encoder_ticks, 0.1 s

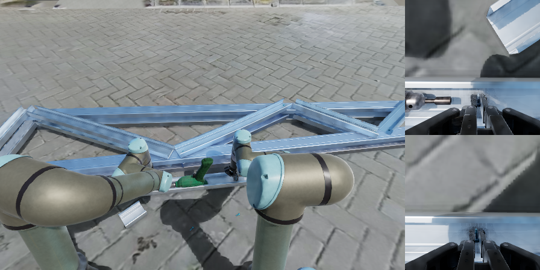R joints 91 -69 115 -137 -91 -4, 522 -169 26, 0 0 -100, -9 100 0, 9. L joints 70 -75 124 -139 -90 -24, 484 271 28, 0 0 -100, -9 100 0, 9. Camera -112 15 985, 71 -1 -71, -3 -100 -1
3079,1261,3357,494,1018,2002,9,2845,1191,3456,466,1021,1771,9

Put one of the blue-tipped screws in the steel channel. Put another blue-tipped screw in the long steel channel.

3079,1266,3358,491,1018,2002,22,2845,1195,3458,460,1021,1770,22
